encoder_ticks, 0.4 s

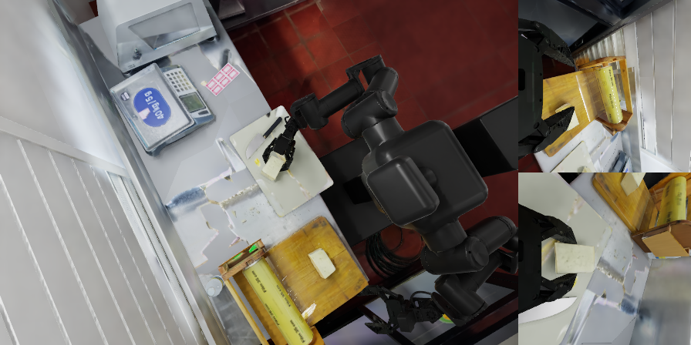R joints 47 -23 -16 -130 -1 33 36, 257 -289 62, 54 36 -76, 54 -84 -1, 67. L joints 58 7 49 -160 27 48 -34, 259 333 253, 77 -23 -60, -26 -96 3, 95. Camera 431 -94 1454, -8 -14 -99, -89 46 0
2579,1787,1866,571,2032,2426,2456,67,2703,2130,2602,231,2360,2589,1661,95

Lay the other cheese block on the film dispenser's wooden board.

2459,1699,2026,486,2085,2552,2486,35,2703,2130,2602,231,2360,2589,1661,95
